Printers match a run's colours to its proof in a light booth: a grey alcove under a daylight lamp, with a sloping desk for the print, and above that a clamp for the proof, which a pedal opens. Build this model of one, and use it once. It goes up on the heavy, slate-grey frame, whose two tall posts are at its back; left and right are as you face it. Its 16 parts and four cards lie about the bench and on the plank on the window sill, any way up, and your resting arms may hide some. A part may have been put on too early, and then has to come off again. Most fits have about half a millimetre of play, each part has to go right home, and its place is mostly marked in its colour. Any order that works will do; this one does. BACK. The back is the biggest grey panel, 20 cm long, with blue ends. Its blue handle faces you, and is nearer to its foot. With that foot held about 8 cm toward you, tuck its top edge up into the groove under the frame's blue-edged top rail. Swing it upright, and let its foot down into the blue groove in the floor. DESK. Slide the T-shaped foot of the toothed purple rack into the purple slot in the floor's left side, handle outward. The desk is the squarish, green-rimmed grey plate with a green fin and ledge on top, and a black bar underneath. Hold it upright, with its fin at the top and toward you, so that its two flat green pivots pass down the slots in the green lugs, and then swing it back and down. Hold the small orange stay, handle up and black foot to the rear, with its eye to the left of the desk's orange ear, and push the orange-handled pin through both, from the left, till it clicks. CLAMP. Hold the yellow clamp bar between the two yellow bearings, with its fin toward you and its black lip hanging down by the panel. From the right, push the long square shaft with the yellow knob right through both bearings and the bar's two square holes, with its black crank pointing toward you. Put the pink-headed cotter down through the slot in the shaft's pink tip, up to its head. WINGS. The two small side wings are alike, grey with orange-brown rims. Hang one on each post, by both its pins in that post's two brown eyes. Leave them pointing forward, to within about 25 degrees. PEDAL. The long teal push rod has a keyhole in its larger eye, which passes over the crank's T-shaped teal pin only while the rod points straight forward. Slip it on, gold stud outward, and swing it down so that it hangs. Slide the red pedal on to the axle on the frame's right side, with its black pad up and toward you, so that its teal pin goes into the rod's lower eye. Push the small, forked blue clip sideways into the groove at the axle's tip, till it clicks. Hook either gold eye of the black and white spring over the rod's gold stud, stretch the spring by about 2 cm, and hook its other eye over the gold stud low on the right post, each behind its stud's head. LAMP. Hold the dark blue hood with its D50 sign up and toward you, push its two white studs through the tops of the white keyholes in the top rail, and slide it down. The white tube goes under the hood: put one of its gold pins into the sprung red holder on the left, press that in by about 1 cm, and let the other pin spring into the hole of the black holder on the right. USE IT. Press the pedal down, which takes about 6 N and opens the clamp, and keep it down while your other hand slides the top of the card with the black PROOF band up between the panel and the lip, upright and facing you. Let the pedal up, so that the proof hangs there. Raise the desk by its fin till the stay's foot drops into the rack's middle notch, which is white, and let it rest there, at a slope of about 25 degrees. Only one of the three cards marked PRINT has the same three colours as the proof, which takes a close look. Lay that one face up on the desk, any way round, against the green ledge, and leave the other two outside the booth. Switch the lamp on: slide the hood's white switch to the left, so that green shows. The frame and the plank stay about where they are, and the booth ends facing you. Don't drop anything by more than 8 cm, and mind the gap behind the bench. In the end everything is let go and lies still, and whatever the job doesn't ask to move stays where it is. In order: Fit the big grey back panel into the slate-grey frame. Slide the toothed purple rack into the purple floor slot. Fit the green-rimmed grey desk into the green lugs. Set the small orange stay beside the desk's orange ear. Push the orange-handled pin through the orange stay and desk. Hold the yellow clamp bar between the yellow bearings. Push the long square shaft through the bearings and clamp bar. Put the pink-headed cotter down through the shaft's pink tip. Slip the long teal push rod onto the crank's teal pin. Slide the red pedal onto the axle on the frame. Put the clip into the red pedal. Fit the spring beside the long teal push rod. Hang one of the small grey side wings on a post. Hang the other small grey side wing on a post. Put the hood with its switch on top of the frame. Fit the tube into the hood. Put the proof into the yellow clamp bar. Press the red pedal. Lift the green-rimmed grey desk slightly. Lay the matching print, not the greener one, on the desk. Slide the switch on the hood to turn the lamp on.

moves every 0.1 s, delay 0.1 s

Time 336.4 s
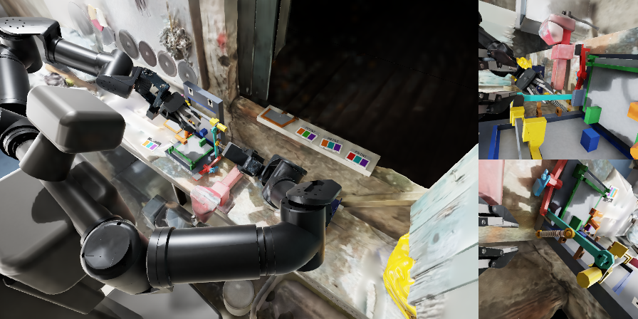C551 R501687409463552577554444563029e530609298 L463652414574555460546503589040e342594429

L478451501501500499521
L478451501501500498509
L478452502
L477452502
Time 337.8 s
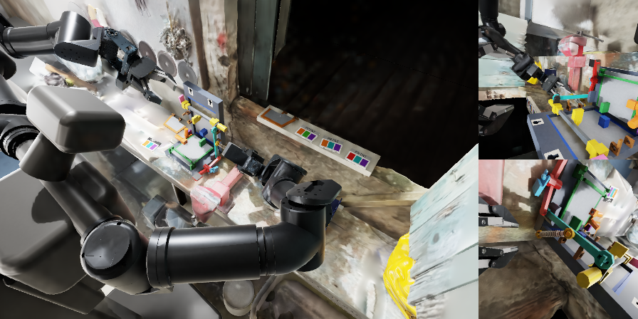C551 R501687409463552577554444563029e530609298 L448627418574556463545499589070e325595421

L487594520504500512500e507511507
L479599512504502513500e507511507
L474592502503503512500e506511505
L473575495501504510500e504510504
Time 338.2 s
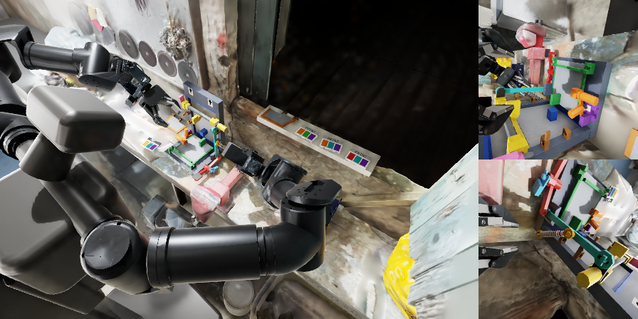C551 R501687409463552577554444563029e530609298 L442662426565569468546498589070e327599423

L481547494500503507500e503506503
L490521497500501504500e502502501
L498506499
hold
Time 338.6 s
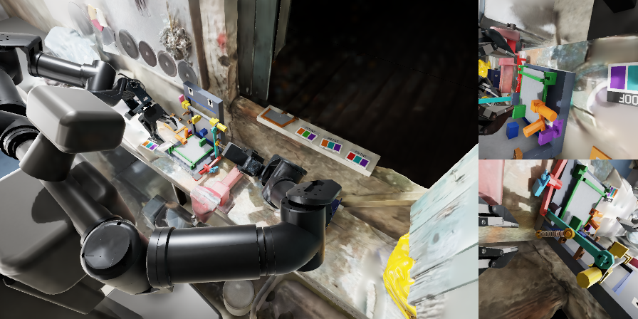C551 R501687409463552577554444563029e530609298 L436678424558574467548501587070e328601424

hold
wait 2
L497505506502501502500e503499502
L491516521506504508500e511497506
L484529540512506516500e523495512
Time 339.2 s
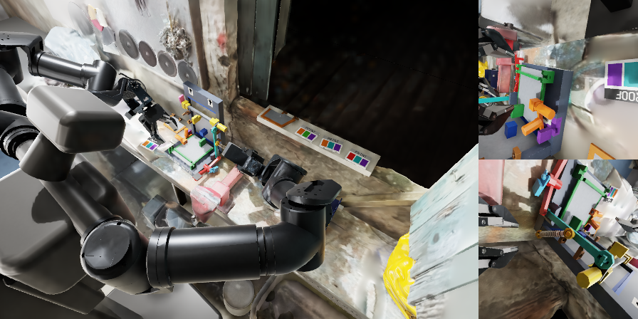C551 R501687409463552577554444563029e530609298 L435680426555577468550500587070e330601425

L482536556516507521500e534495517
L484536563518508524500e543499518
L489533564518507524500e547506518
L497528556516506521500e548512515
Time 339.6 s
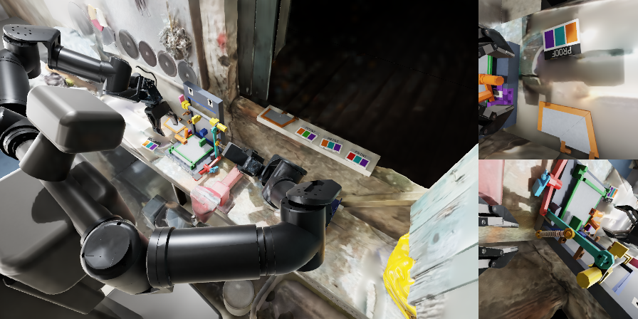C551 R501687409463552577554444563029e530609298 L428693450526595485560497580070e343600430

L503523545513504518500e544516511
L506517531509503514500e536516507
L506511516505501508500e522512504
L502506506502500503500e508506501
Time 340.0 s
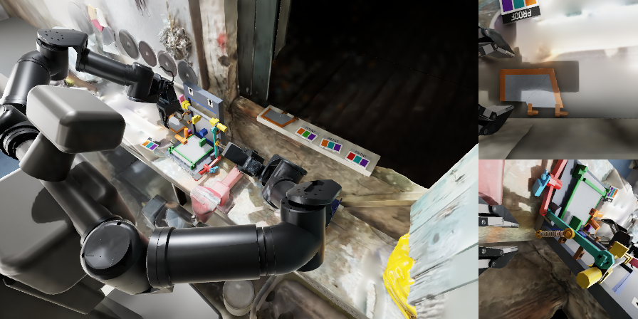C551 R501687409463552577554444563029e530609298 L429700467503600501565497576070e359604435

L500502501
hold
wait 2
L500503500
L500505501
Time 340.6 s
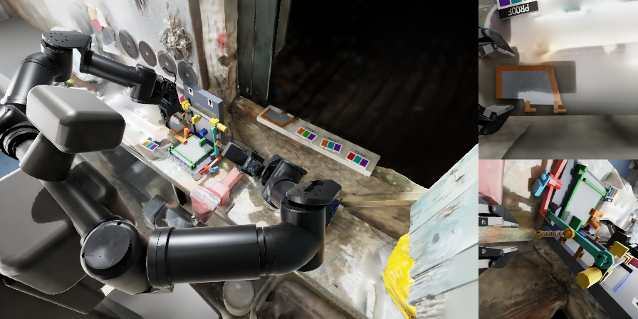C551 R501687409463552577554444563029e530609298 L429701468501600502565498576070e361606435

L500506501
L500505501
L500505500
L501504500
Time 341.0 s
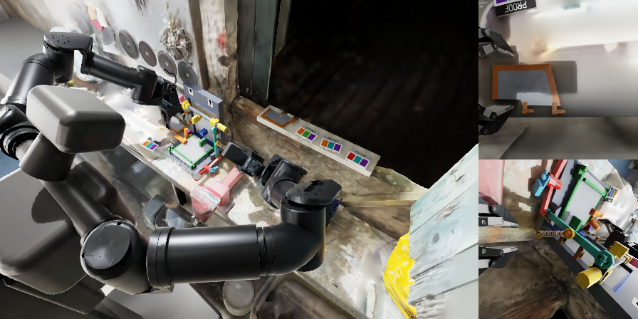C551 R501687409463552577554444563029e530609298 L429703468501600502565498576070e361607435

L501504500
L501504501
L500504501500499500500
L500503500
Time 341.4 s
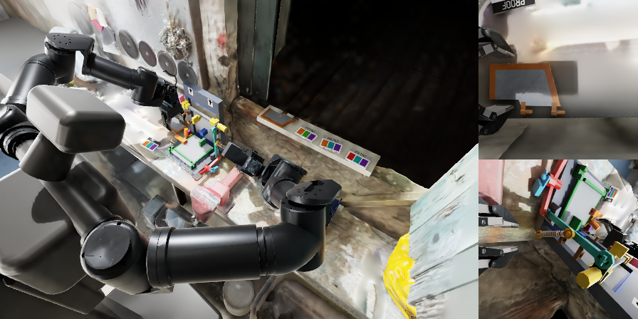C551 R501687409463552577554444563029e530609298 L429704468501600502565498576070e362607435

L500503500
L501503500
L501504500
L501504500
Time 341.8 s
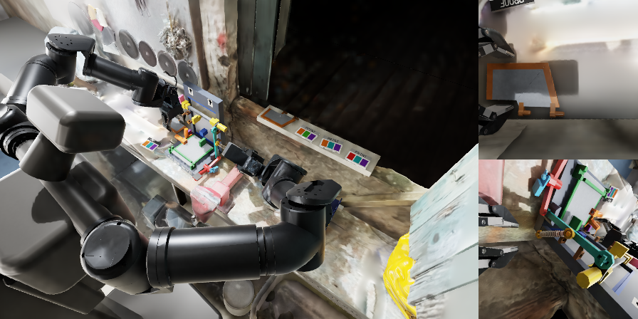C551 R501687409463552577554444563029e530609298 L429706468501600502565498576070e362608435

L500503500
L500503500
L501502500500500499471
L501501500500500499471
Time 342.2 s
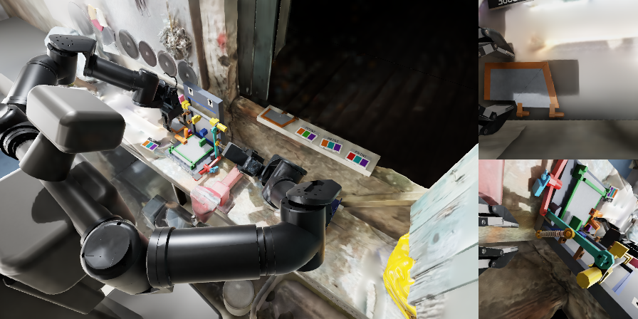C551 R501687409463552577554444563029e530609298 L429707468501600502565498576066e363609435

L500501500500500500479
L499501500500499500485
L499501500500499500485
L500501499500500500485
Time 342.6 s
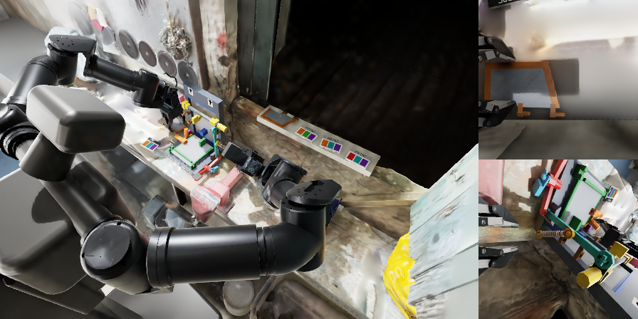C551 R501687409463552577554444563029e530609298 L429707468501600502565497576056e362608435

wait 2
L494490495
L489479490
L480469482
L475466474
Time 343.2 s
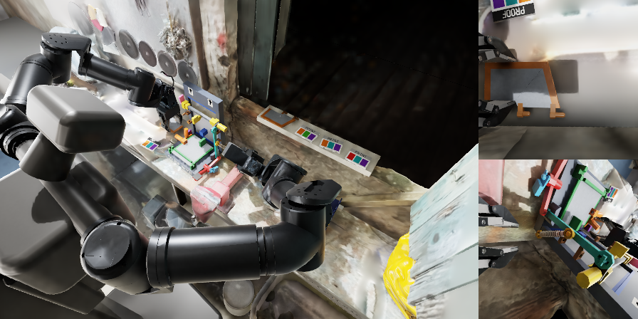C551 R501687409463552577554444563029e530609298 L425702465501600502564498576056e357606434

L480461469
L491456469
L501451470
L505451471
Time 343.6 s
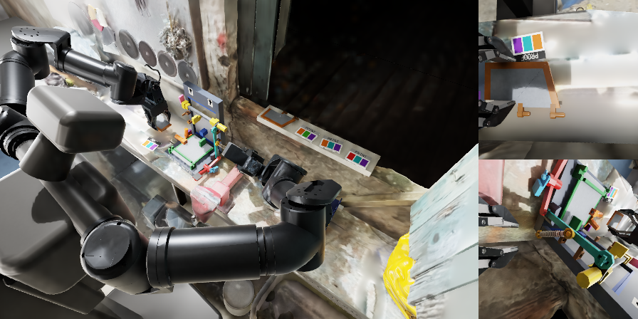C551 R501687409463552577554444563029e530609298 L418688452500600501564499577056e345600431

L507450471
L507450471
L507450472
L507450472
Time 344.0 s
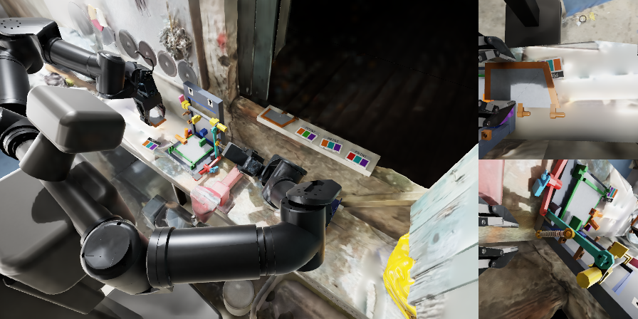C551 R501687409463552577554444563029e530609298 L419670440500600501564499577056e343594430

L506469484
L505487496
L501497500
L501498500
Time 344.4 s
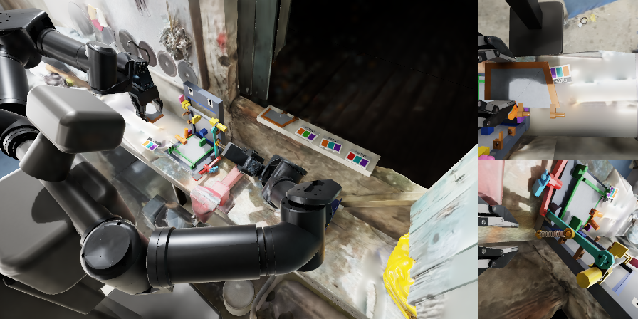C551 R501687409463552577554444563029e530609298 L421660434501600502564498576056e344590429

L501498500
L501498500
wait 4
L501499500e500500500
L504498499499500499490e501498500
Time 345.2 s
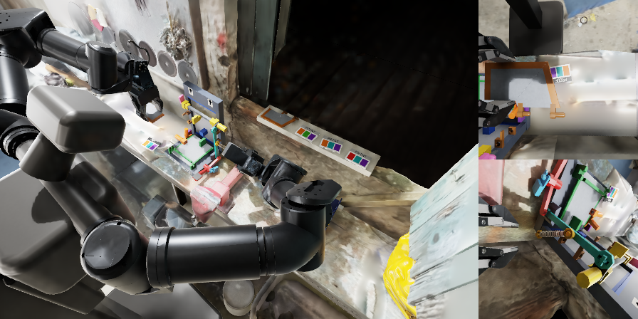C551 R501687409463552577554444563029e530609298 L421659434501600502565497576056e344590429

L508497497497499498490e503496500
L514494497496499496490e505493500
L520491496496499494490e507491499
L524487495495499493490e508489499
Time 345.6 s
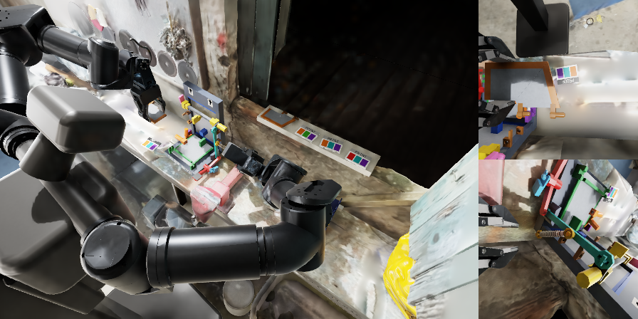C551 R501687409463552577554444563029e530609298 L425658432505600497564499577056e346588429

L528484492494498492490e509487499
L532480491494497490490e510486498
L536475489493497488490e510485497
L539470487492496487490e510484496
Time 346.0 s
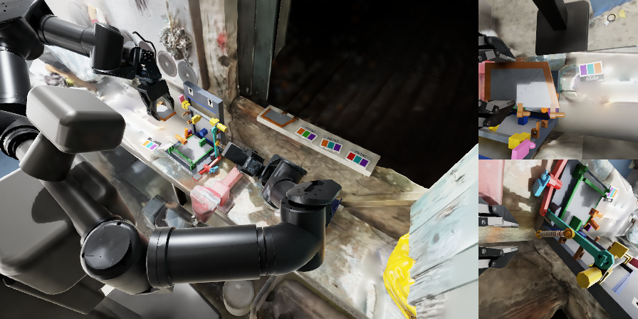C551 R501687409463552577554444563029e530609298 L436652427517598487562499579056e350583429

L542465486492495486490e512483496
L543461486492495486490e512483495
L543458486492494485490e511483495
L542455486492493485490e510484494
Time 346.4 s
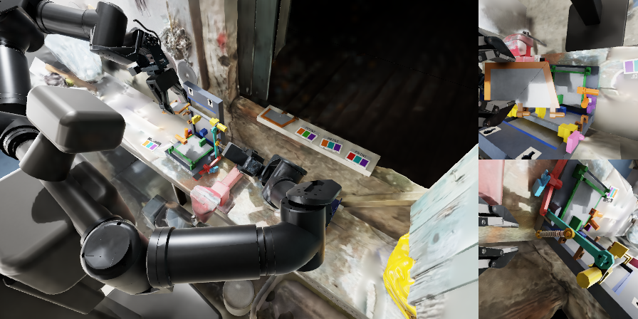C551 R501687409463552577554444563029e530609298 L453638419537590476556499583056e354576427

L540454487493493486490e510484494
L537454489493493487490e509485494
L532456490493493488490e507487494
L527461493494494489490e506489495
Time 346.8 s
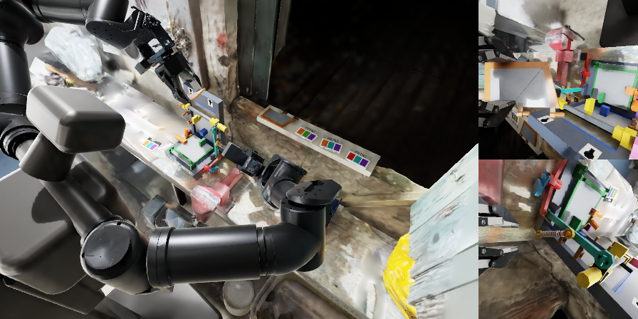C551 R501687409463552577554444563029e530609298 L469621413556578471547499588056e358570425

L522467494495495491490e505491495
L516475497497496494490e504493496
L510485499498497496490e503496498
L505493500e501499499
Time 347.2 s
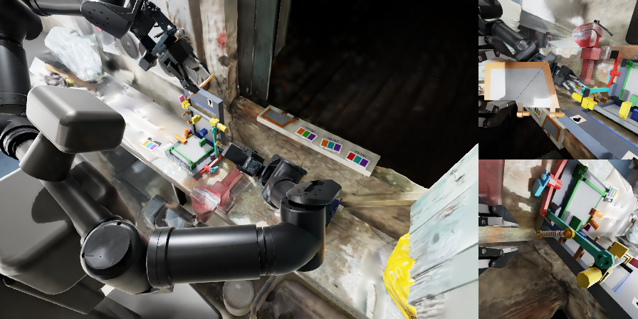C551 R501687409463552577554444563029e530609298 L476609410565569470541500591056e360567423

L501498501
L500499502
L500499502
L500499502
L500499502
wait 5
R496482502503495499500e501496496
R488442501508484497500e502488486
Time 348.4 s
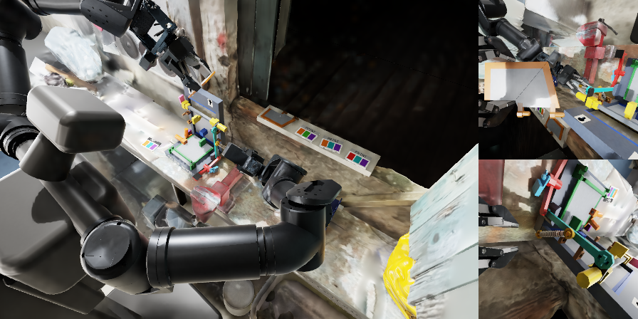C551 R501686409462552577553444564029e530608297 L477608410567568470540500591056e360567423

R485411497513476494500e502481478
R492422496512481493500e501483481
R500462498506492496500e500492490
R500489500
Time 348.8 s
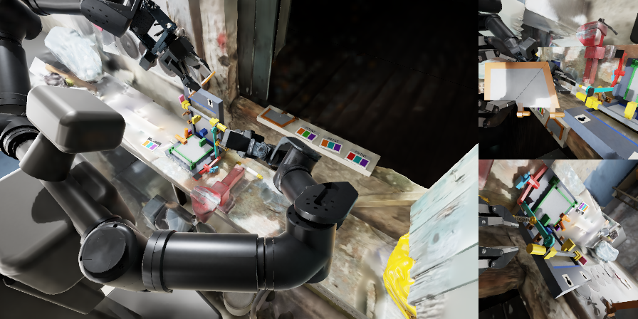C551 R496661407446546570531433568029e530604292 L477608410567568470541500591056e360567423

hold
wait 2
R501481505504497497500e500496500
R500434513512491490500e499484500
R497377517522484480500e497469499
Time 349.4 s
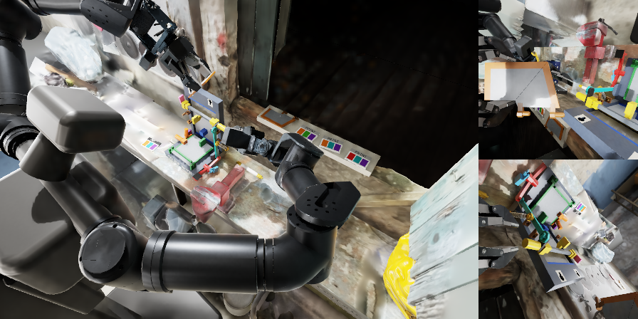C551 R496655408444545569525430566029e530601291 L477608410567568470541500591056e360567423

R492338509529480472500e494459496
R494392503520489482500e495472496
R491401492519491480500e494473494
R488405480518490475500e493473493
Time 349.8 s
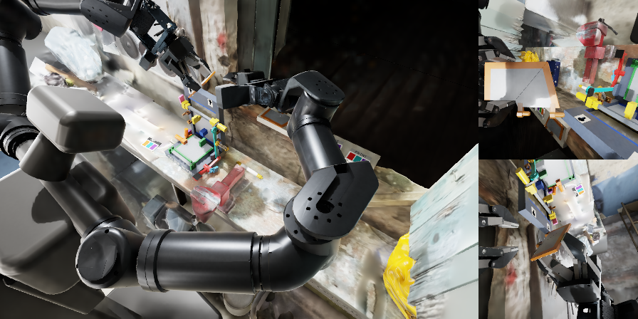C551 R494608410442542570489411545029e529590290 L477608410567568470541500591056e360567423

R488406482518492480500e493475493
R495458491508497491500e496489496
R499490498
hold
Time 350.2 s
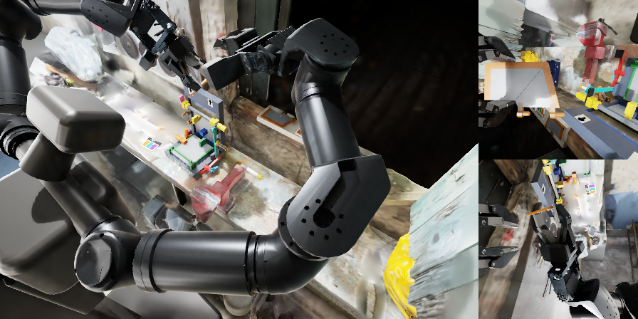C551 R491582405445542572467410527029e527583288 L477608410567568470541500591056e360567423

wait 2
R494509499498497494500e499498506
R486527496492490480500e497495521
R483538494488485469500e495493533
R488529497491488475500e495495530
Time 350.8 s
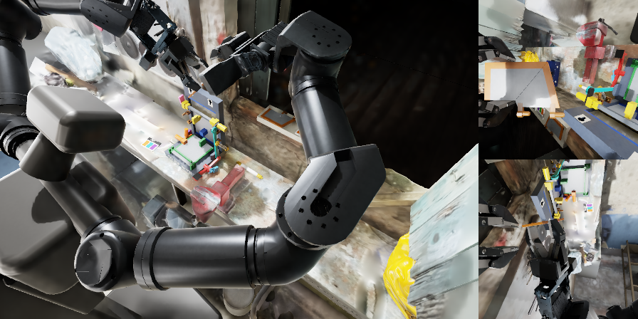C551 R488590403450559563446421530029e526582292 L477608410567568470541500591056e360567423

R494512500497494490500e497498514
R499502501
hold
hold
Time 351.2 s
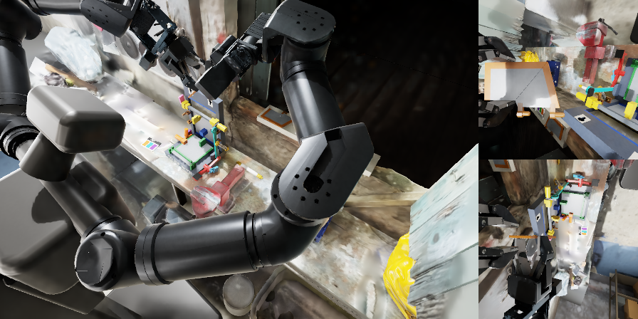C551 R486594403455569556433432529029e525581298 L477608410567568470541500591056e360567423

hold
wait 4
R498503502500500500489
R496506504499500500489
R495508505499500499492
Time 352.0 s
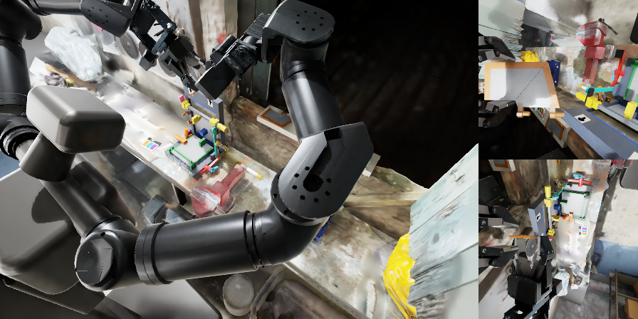C551 R485595403455569556433432529024e525581299 L477608410567568470541500591056e360567423

R495509505
R495508505
R496506504
R496505503
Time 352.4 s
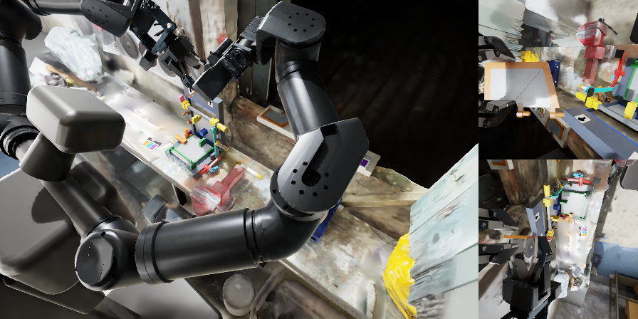C551 R484598405455570556432433529019e525581300 L477608410567568470541500591056e360567423

R497505503
R497506503
R497506503
R497505503
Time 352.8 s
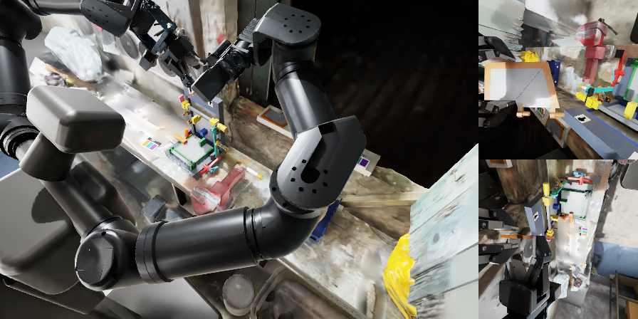C551 R483599406455570556432433529019e525581301 L477608410567568470541500591056e360567423

R497505503
R497505503
R498504502
R498503501
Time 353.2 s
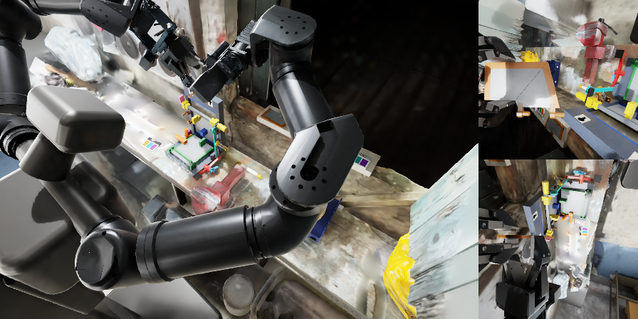C551 R482600407455570556432433529019e525582302 L477608410567568470541500591056e360567423

R499503501
R498503502
R498504502
R499503502
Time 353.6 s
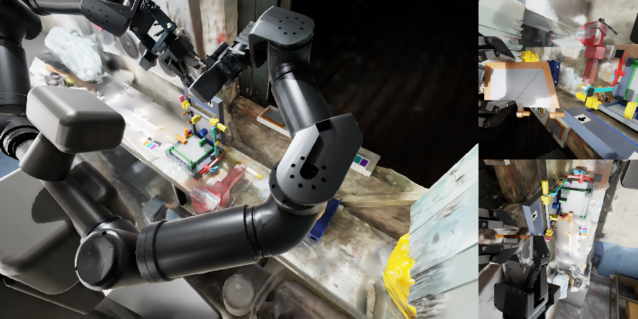C551 R481601408455570556432433529019e525582302 L477608410567568470541500591056e360567423

R499503501
R499503501
R499503502
R498503502
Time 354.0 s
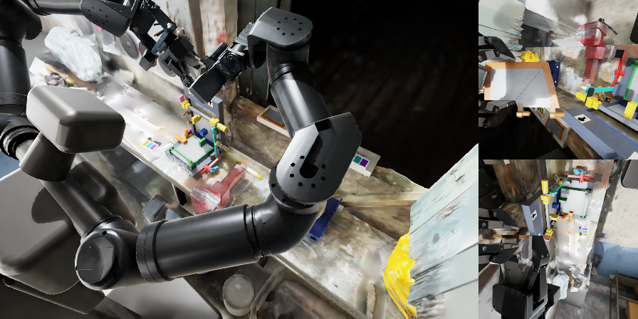C551 R481602409455570556432433529019e525582303 L477608410567568470541500591057e360567423

R499503501
R499503501
R499503501
R499502501
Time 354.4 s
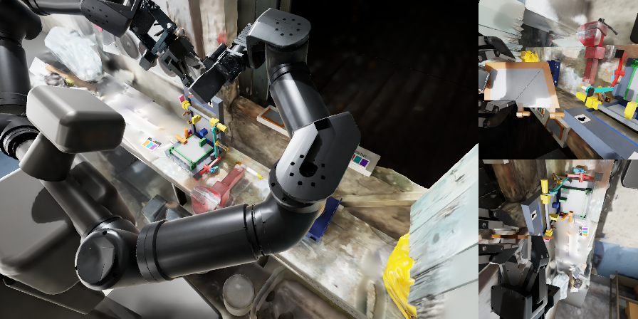C551 R480602409455570556432433529019e525582303 L477608410567568470541500591057e360567423

R499502501499501500480
R499502501499501500480
R499502500500500500489
R499501500500500500495
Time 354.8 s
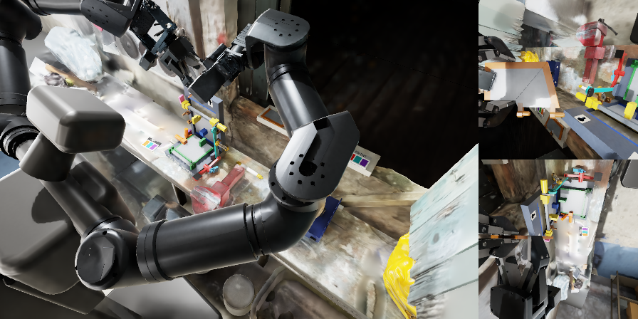C551 R480603409456570556432433530005e525582304 L477608410567568470541500591057e360567423

R499501500500500500495
R499501499500500500495
R499500499
hold
